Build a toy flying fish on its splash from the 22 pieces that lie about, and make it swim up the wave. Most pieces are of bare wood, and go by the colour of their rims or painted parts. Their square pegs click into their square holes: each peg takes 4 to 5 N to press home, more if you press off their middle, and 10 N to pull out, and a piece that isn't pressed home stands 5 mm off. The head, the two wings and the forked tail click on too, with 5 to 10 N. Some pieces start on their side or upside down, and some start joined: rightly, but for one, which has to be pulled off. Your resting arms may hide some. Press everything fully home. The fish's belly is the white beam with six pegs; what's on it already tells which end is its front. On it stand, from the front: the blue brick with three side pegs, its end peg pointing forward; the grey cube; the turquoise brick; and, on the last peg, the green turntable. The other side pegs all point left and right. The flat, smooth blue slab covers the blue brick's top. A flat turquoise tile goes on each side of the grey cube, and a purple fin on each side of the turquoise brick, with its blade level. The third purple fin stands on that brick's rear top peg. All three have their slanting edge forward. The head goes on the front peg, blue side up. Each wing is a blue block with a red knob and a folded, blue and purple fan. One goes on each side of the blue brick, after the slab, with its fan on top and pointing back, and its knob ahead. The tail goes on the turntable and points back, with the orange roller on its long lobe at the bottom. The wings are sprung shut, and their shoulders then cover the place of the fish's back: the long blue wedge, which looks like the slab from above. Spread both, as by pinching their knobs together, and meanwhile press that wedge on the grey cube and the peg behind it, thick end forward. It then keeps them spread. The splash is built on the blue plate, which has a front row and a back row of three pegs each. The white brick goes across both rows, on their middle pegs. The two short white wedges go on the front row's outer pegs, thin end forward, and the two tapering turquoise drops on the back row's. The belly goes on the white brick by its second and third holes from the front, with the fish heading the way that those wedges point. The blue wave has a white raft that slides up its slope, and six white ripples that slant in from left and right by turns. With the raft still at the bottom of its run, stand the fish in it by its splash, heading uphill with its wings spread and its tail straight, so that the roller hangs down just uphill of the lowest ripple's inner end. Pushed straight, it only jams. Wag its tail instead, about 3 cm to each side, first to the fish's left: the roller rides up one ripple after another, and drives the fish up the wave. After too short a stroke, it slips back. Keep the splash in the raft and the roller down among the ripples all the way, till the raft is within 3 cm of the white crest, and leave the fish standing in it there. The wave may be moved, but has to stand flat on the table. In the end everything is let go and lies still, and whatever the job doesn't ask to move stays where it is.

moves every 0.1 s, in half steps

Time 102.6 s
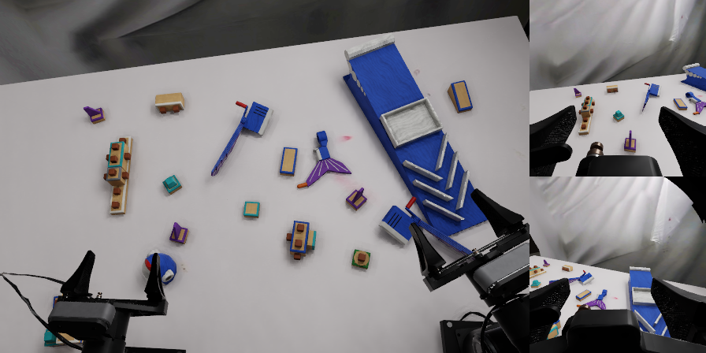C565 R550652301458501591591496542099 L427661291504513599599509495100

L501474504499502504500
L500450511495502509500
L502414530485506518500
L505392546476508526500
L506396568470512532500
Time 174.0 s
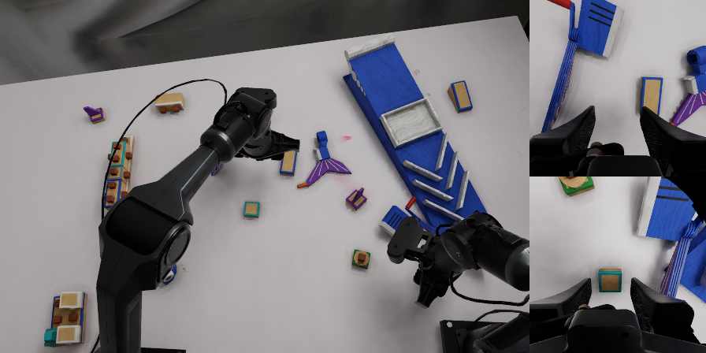C565 R556705288499600500556501583047 L480698352502598521599502485054

L550508496507502498500
L541506498507502498500
L527500501505502498500
L525498502505502498500
L523498502
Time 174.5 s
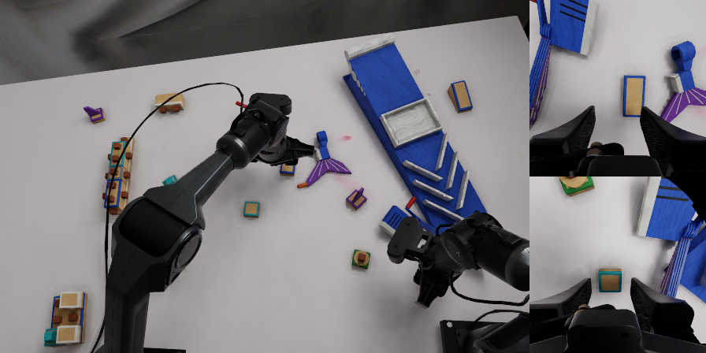C565 R556705288499600500556501583047 L487700350503597522599501484054

L523500502
L523500500
L523500500507502498500
L523500502507502498500
L518498502
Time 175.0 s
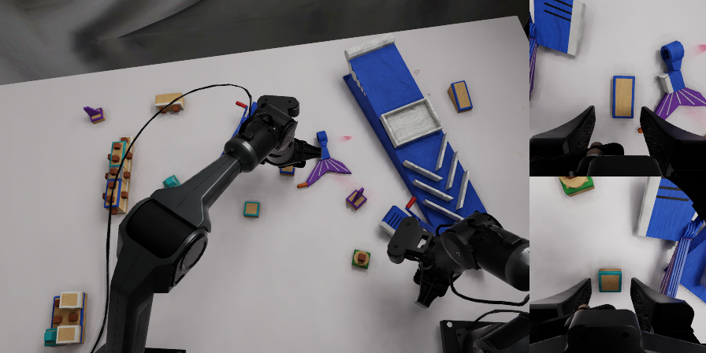C565 R556705288499600500556501583047 L491701350504597524599500483054

L510500501
L506498502
L505496504
L506496502
L506496502
L505496504
L505496504
L505496504
L505496504
L505496504
L503496503
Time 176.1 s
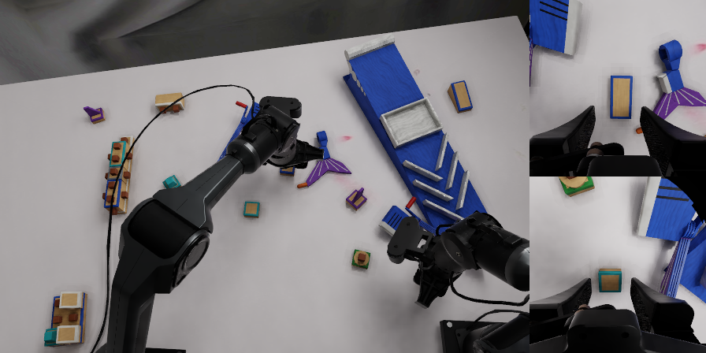C565 R556705288499600500556501583047 L492702350504597524599501483054

L504496501
hold
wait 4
L504504506
L508512507
L507522509
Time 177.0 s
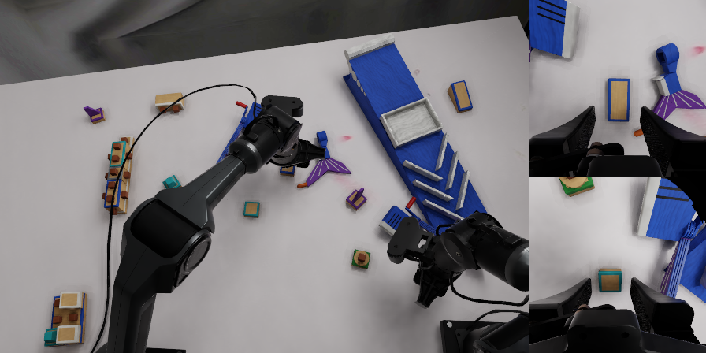C565 R556705288499600500556501583047 L493702350504597525598501483054

L506530508
L502524507
L502520507
L500518506
L500518506
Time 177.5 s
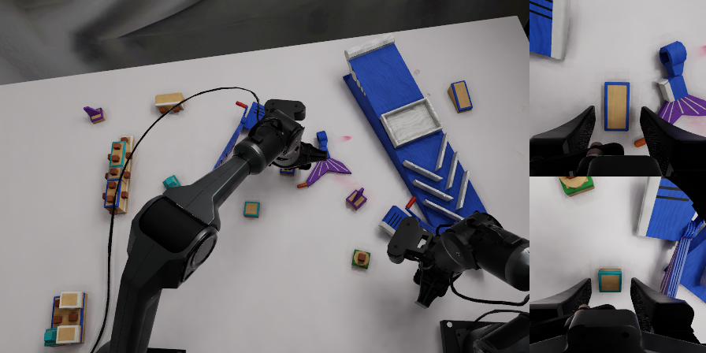C565 R556705288499600500556501583047 L494706351504597525598501482054

L499514504
L498514506
L498516506
L498516506
L496514505
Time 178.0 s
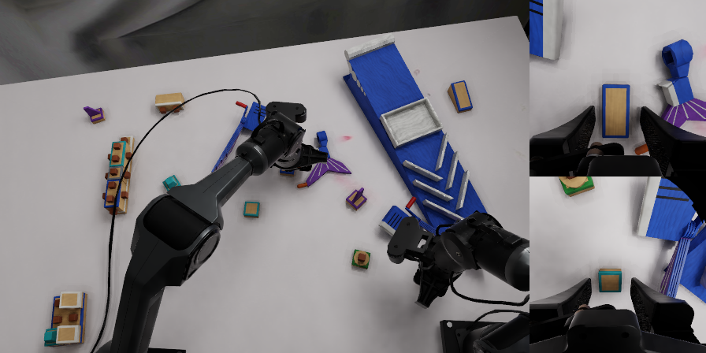C565 R556705288499600500556501583047 L494709352504597525598501482054

L496508505
L497504503
L495502502
L495502502
L495502502
L495502502
L495502502
L495502502
L495502502
L495502502
L495502502
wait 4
L500500500499500497460
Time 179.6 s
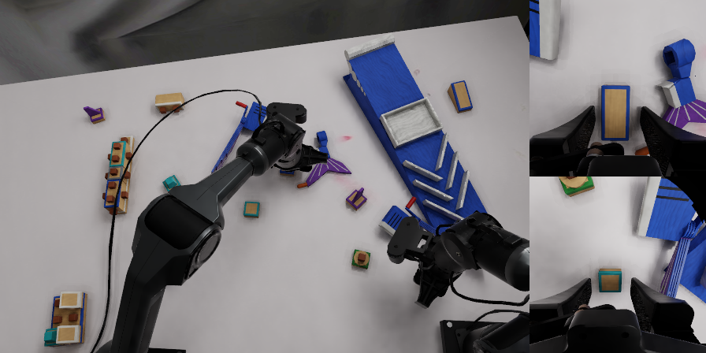C565 R556705288499600500556501583047 L494710352504597525598501482046

L500500500499500497460
L500500500498500499461
L500500500498500499470
L500500500498500499470
L499500497498500499470
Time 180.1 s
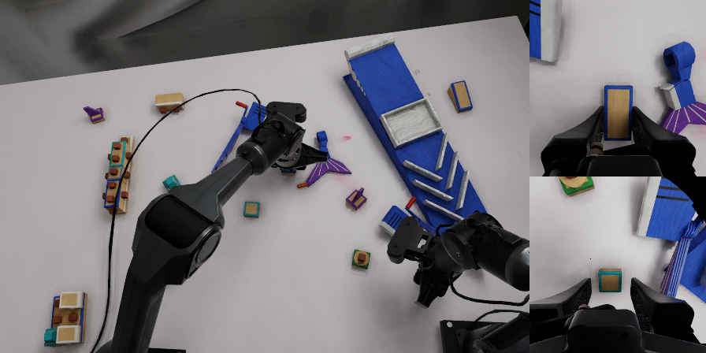C565 R556705288499600500556501583047 L494710353504597525598500482031

L499486496
L499470496
L499458496
L499446496
L477444492
L455446489501498498490
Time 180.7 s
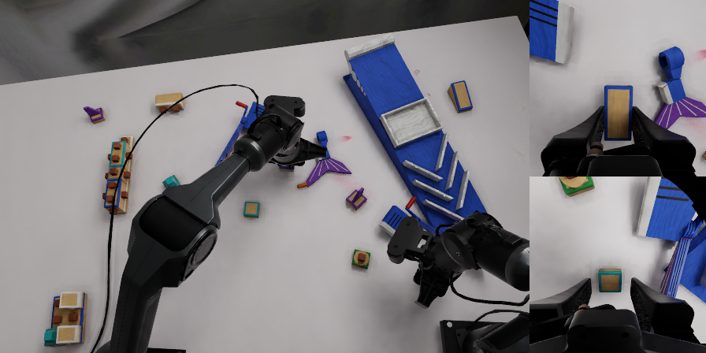C565 R556705288499600500556501583047 L492704352504597525598501483031

L433454485
L421460483500496500490
L419462482501496498490
L447470488
L447472488501498498490
